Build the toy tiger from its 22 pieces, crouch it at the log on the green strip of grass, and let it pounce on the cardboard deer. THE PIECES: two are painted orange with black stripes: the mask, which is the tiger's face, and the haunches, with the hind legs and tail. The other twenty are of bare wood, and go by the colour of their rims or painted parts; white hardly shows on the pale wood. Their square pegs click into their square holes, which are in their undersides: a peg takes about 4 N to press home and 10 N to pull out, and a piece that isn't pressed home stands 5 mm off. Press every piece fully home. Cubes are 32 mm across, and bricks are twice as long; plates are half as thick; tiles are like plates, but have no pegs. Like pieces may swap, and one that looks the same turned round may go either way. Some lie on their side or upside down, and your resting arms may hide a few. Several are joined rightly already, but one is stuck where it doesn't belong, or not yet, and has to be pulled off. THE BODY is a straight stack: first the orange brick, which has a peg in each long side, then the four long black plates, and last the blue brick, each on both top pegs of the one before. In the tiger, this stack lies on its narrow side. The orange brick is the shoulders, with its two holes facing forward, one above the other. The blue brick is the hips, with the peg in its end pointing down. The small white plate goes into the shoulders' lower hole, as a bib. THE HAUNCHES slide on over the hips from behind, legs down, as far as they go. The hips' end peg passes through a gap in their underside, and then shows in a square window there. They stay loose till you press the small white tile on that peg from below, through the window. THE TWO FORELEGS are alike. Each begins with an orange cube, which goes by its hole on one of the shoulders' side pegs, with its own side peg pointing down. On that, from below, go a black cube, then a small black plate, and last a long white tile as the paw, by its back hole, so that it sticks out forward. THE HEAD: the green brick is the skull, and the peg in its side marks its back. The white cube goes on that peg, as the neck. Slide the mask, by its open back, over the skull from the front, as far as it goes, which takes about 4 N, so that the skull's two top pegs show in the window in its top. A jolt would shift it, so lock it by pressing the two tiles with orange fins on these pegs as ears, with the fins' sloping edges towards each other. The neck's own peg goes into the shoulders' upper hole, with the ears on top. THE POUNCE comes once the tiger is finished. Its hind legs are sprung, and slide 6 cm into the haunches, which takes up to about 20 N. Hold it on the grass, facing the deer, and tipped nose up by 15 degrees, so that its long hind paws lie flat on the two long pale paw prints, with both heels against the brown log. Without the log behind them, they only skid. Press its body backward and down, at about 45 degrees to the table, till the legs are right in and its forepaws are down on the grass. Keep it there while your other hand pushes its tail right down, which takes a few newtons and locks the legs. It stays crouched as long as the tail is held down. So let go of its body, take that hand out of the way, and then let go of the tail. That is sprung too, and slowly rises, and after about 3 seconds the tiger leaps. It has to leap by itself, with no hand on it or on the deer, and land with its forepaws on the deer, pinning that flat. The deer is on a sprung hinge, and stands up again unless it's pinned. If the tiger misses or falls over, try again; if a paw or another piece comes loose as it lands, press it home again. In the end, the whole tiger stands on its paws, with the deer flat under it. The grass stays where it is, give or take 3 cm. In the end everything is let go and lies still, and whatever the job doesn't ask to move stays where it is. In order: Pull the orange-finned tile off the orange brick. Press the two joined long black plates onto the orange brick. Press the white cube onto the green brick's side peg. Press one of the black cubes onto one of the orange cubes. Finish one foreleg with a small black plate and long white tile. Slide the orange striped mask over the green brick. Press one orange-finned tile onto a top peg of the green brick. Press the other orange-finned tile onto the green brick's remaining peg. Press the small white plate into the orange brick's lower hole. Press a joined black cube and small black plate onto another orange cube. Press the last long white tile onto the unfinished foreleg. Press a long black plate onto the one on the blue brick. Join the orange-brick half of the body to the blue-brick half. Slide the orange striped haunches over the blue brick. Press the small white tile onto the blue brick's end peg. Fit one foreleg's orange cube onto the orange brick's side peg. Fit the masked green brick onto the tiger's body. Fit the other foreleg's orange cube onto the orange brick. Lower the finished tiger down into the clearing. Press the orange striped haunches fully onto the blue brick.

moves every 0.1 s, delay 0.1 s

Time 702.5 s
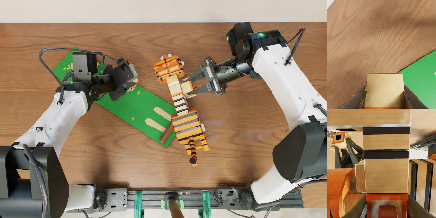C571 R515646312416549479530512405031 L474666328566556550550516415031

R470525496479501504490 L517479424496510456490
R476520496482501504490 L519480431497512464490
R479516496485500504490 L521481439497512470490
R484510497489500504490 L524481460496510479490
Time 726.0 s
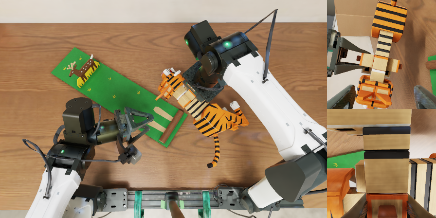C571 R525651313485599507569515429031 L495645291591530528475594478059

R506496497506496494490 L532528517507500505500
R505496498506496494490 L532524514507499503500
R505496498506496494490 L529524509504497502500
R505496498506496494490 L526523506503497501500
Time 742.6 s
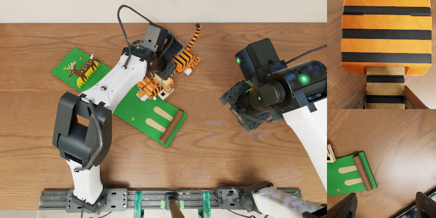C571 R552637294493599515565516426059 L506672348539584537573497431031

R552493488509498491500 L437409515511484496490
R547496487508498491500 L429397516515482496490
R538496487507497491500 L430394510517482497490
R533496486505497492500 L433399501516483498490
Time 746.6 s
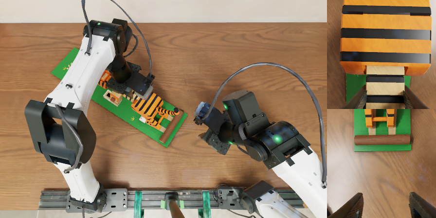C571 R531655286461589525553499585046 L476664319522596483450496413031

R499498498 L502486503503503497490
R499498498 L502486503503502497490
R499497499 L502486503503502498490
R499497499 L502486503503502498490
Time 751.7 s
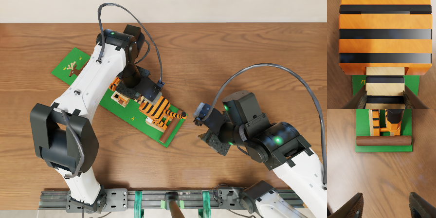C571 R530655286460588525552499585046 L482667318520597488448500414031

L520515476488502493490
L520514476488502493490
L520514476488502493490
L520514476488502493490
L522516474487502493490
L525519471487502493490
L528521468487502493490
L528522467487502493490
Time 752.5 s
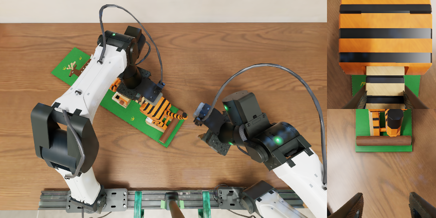C571 R530655286460588525552499585046 L483668317520597488448500414031

L528520466487502493490
L528520465487502493490
L529520464486502493490
L529520462486502493490
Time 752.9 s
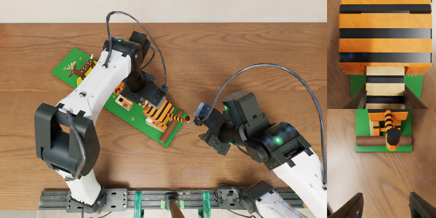C571 R530655286460588525552499585046 L485671315520597488448500415031

L530520461486502493490
L530520460485502493490
L531520459485502493490
L531520458485502493490
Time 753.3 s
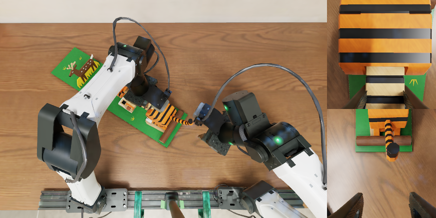C571 R530655286460588525552499585046 L488674314520597488448501415031

L531521457485502493490
L531520456484502493490
L531520455484502493490
L531520454483503493490
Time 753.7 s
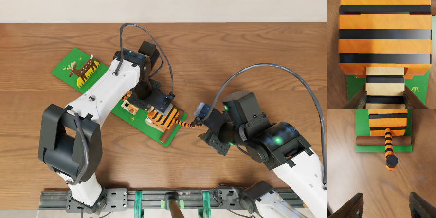C571 R530655286460588525552499585046 L490676312520597489448501414031

L532521453483503492490
L531521453483502492490
L531521452482502492490
L532524450480503493490
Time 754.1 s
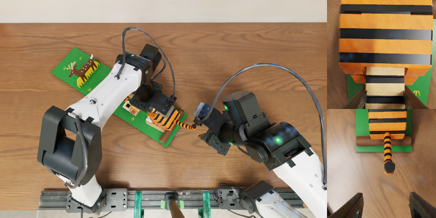C571 R530655286460588525552499585046 L491677312520598492449503414031

L534526449479503493490
L534526448479503492490
L534528447478503492490
L536529447478504491490
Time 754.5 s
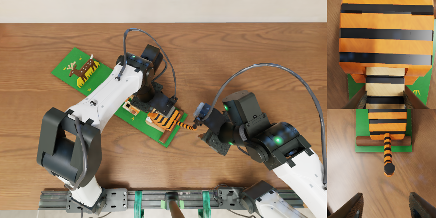C571 R530655286460588525552499585046 L491677312518598493449504414031

L536529447478504491490
L535528448477504491490
L535528448477504491490
L535529448477504491490
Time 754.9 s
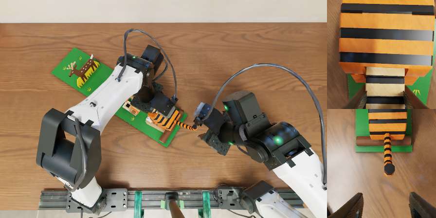C571 R530655286460588525552499585046 L492677312518598494449504414031

L534529447477504491490
L534529448477504491490
L534528449477504490490
L534528449477504490490
L534528449477504490490
L534528449477504490490
L534528449477504490490
L533528449477504490490
L533528449477504490490
L533527450477504490490
R496508503502500503500 L533527450477504490490
R492516507504499506500 L533528450477504490490
R491531505504499508500 L533528449477504491490
R492545500501499508500 L533528449477504491490
R494544497499500507500 L532529449476504491490
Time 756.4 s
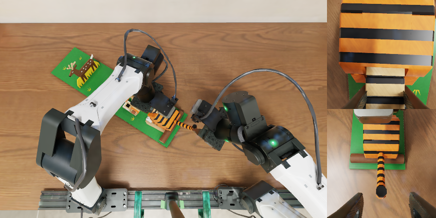C571 R525657292450579536551493586046 L492677312518598494449504414031

R496539495497501506500 L533529448476504491490
R499530494496501504500 L533529449477504491490
R501526493495501502500 L533529449477504491490
R503522492494501500500 L532529448476504491490
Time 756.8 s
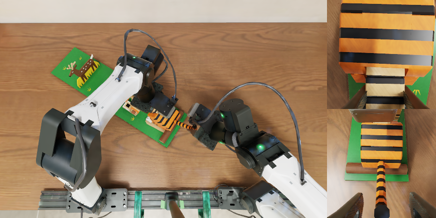C571 R523663293444573539551493586046 L492677312518598494449504414031

R504520492494501498500 L533529448476504491490
R505519492494501498500 L533529448476504491490
R505519492494501498500 L533529448477504491490
R505519492494501498500 L533529448477504491490
R505519492494501498500 L533529448476504491490
R505519492494501498500 L533528449477504490490
R505519493494501498500 L533529448476504491490
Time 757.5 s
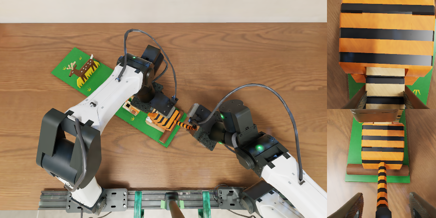C571 R523664293444573538551494586046 L492677312518598494449504414031

R504515494495501498500 L533528449477504491490
R502509497497501499500 L533529448476504491490
R502506498 L533529448476504491490
R502506498 L533529448476504491490
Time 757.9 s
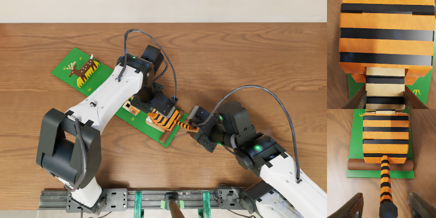C571 R523667292445575537551496586046 L492677312518598494449504414031

R502506498 L533529448476504491490
R502506498 L533529448476504491490
R502506498 L533529448477504491490
R502506498 L533529448476504491490
R502505499 L533529448476504491490
R501503499 L533529448476504491490
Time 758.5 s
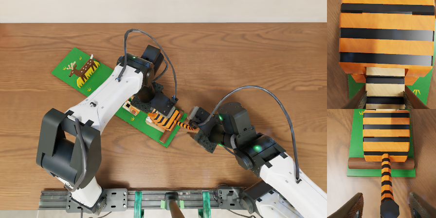C571 R523668291445575536551497586046 L492677312518598494449504414031

L533529448477504491490
L533529448476504491490
R501501500500500500463 L533529448476504491490
R501501500500500500463 L533529448476504490490
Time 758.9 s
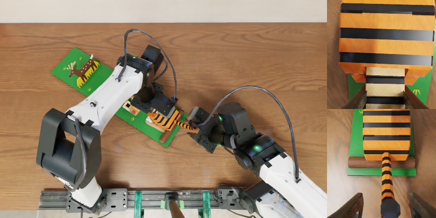C571 R524668291445576536552497586026 L492677312518598494449504414031

R500500500500500500483 L533529448476504490490
R499500499 L533529448476504491490
L533529448476504491490
L533529448476504490490
R500500499499500500505 L533529448476504490490
L533529448476504491490
L533529448476504491490
L533529448476504490490
R502505498 L533529448476504490490
R504511496500500501500 L533529447476504490490
R507520494500500502500 L533529448476504491490
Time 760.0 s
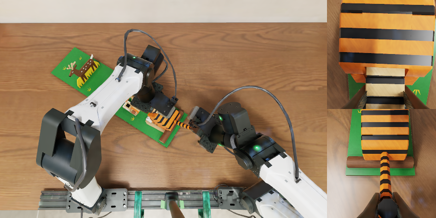C571 R524668291445575537552496585013 L491677312518598494449504414031

R509527491500500503500 L534528448477504490490
R510533491500499502500 L533529448476504490490
R510537490500499502500 L533528448476504490490
R510541490499500501500 L533528449477504490490
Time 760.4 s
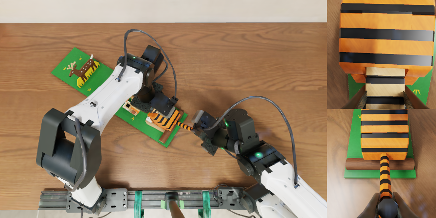C571 R525671291439568541553497585013 L491677312518598494449504414031

R510545489498500499500 L533528449477505490490
R508539489496500496500 L533527449477505490490
R507539489495500495500 L533527450477505490490
R507537490496500496500 L533527450477505490490
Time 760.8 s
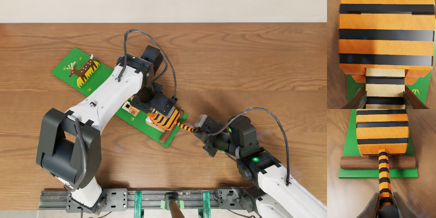C571 R526678291435561544553496584014 L491677312517598494450504413031

R507535490496500496500 L533527450477505490490
R506532490496500496500 L533527450477505490490
R506528491496500496500 L533527450477505490490
R506526492496501496500 L533527449477505490490
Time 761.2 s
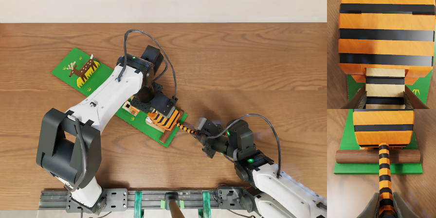C571 R526683291433560544553496585014 L491677312517598494450504414031

R506523492496501496500 L533527449477505490490
R507522492496501496500 L533527449477505490490
R508523491496502496500 L533527449476505490490
R508522491495502495500 L533527449476505490490
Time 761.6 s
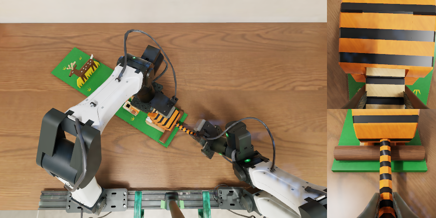C571 R526686290432559544553497585013 L491677312517598495450504414031

R508520491495502495500 L533527450477505490490
R509519491495501494500 L534527450477505490490
R509518490495501494500 L533527450477505490490
R509517490495502494500 L533527450477505490490
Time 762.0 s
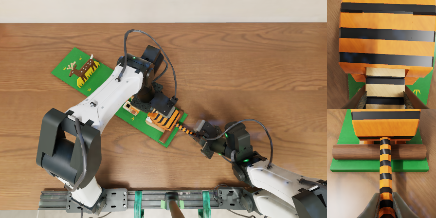C571 R526687291432558544553497585013 L491677312517598495450504414031

R509517491495502495500 L533527450477505490490
R509516491495502495500 L534527449477505490490
R509517490495502494500 L534527449477505490490
R509517491495501494500 L533527449477505490490
R509516491496501494500 L533527449476505490490
R509516491495502495500 L533527449476505490490
R508516491495502495500 L534527450477505490490
R508516491495502495500 L526521463483504492490
R509517491495501494500 L510508487494501497490
R509517491495501494500 L500500499499500500490
R508516491496502495500 L501501497
R508516491495502495500 L502502497
R510519490495502494500 L503503495
R510519490495502494500 L503504495
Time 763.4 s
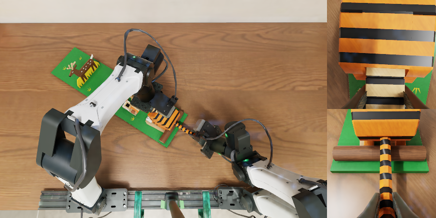C571 R525687291432558544553497585013 L491676312517598495450504414031

R510519490494502494500 L503504495
R510519489494502494500 L503504495
R510518490495502494500 L503504495
R510518490495502494500 L503504495
R510518490495502494500 L503504495
R506512493496501496500 L503504495
R502506496497501497500 L503504495
R502506497497501497500 L503504495498500499533
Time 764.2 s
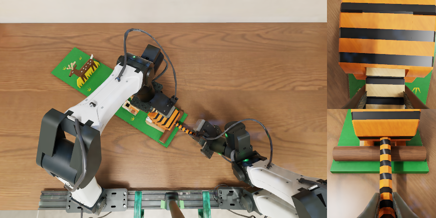C571 R525687291431558544553497585013 L491676312517598495450504414031

R503506497498501497500 L503504495498501499533
R504509495497501497500 L503505494497501499525
R505510494497501497500 L500505494
R505511494497501496500 L500505494
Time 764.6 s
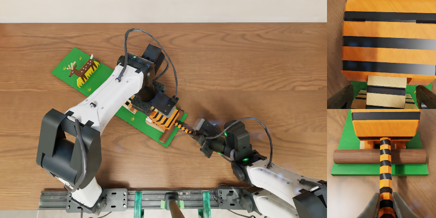C571 R525686291431558544552498585013 L492676312518598495449505414062

R506511494497501496500 L500505494
R506511494497501496500 L500505495
R505511494497501496500 L500505495
R506511494497501496500 L498494496
R506511494497501496500 L496483497
R506511494497501496500 L493461502499499499500
R505511494497501496500 L492442511503497498500
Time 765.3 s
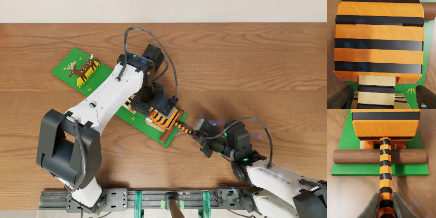C571 R525686291431558544552498585013 L491674310517598491449501414062

R505511494497501496500 L486429518507490496500
R505509495497501497500 L477423522509483494500
R505509495497501497500 L463434525512469491500
R505509495498501497500 L454445526515459487500
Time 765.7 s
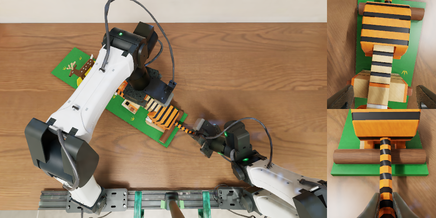C571 R525686291431558544552498585013 L487652315522597497461506408062

R505509495498501497500 L445462521514452485500
R505510495497501497500 L442478513511449484500
R505510494497501497500 L441491504507449482500
R505510494497501497500 L441495500507449480500
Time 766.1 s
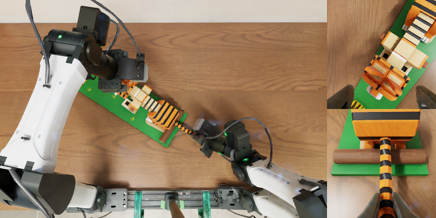C571 R525686291431558544552498585013 L471642323532591527506527404062

R505510494497501497500 L440496494508450478500
R505510494497501497500 L440496490509450476500
R505510494497501497500 L441498483510452474500
R505510494497501497500 L442500480511453473500
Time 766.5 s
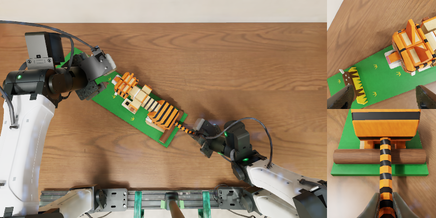C571 R525686291431558544552498585013 L451640323529577557558534426062

R505509495498501497500 L444503474513455471500
R505509495498501497500 L445505471515456470500
R505509495497501497500 L451511466516459470500
R505509495497501497500 L456514465516463471500
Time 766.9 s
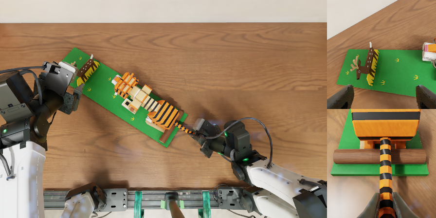C571 R525686291431558544553498585013 L430640316510552585594524474062

R504509495498501497500 L467523470513471475500
R504509495498501497500 L475530476510478479500
R505509495497501497500 L484535482505485484500
R504509494497501497500 L489535485502489488500
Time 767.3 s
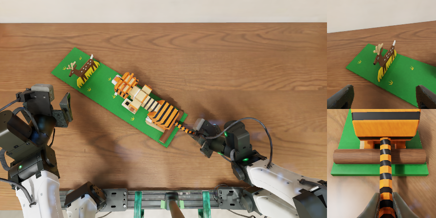C571 R525686291431558544553498585013 L422646309497537593600509499062

R504508495498501497500 L492528488501492492500
R504508495498501497500 L493522489501493495500
R504509495497501497500 L493514491501494497500
R504509495497501497500 L493508493500495498500
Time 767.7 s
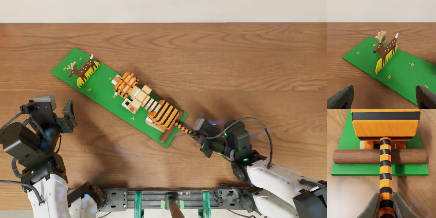C571 R525686291431558544553498585013 L421654306495535593600501504062

R504508495498501497500 L493505494500495499500
R504508495498501497500 L493504495500495499500
R504509495497501497500 L493504495499496500500
R504509495497501497500 L493505495499496500500
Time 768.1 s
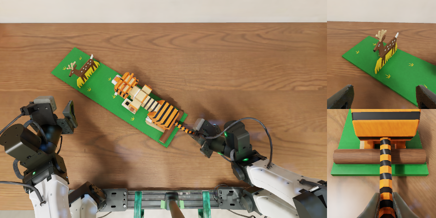C571 R525686291431558544553498585013 L421654306495535594600500505062

R504509495498501497500 L493504495499496500500
R504508495498501497500 L493504495499496500500
R505509494497501497500 L493504495499496500500
R505509495497501497500 L493504495499496500500
R504509495498501497500 L493504495499496500500
R504508495498501498500 L493504495499496500500
R504509495497501497500 L494504496499496500500
R505509494497501497500 L496504497
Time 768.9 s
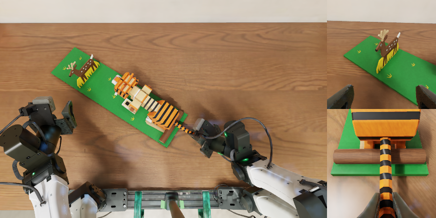C571 R525686291431558544553498585013 L420654306494535594600500506062

R504509495498501497500 L497504497
R504509495498501497500 L497504498
R504509495497501497500 L497504498
R505509495497501497500 L497504498
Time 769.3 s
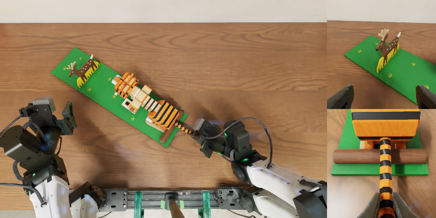C571 R525686291431558544553498585013 L420654305494535594600500507062

R504509495498501498500 L497503498
R504508495498501498500 L496503499
R505510494497501497500 L496503499
R505510494497501497500 L496503499
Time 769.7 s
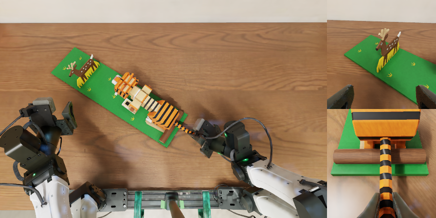C571 R525686291431558544553498585013 L420654305494535594600500507062

R504509495497501497500 L497503499
R504509495497501497500 L496503499
R504508495498501497500 L496503499
R502505497499500498540 L497503499
R501501499500499499540 L497503499
R501488502502499499522 L496503499
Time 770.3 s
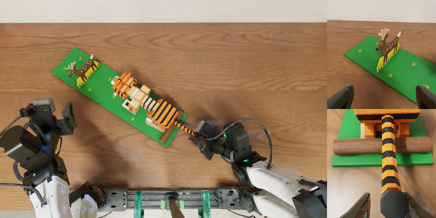C571 R526690289434562542553500584042 L420654305494535594600500507062

R502477505503499498500 L497503499
R507458507504498494500 L497503499
R510442512505498491500 L497503499
R514430518509498490500 L497503499
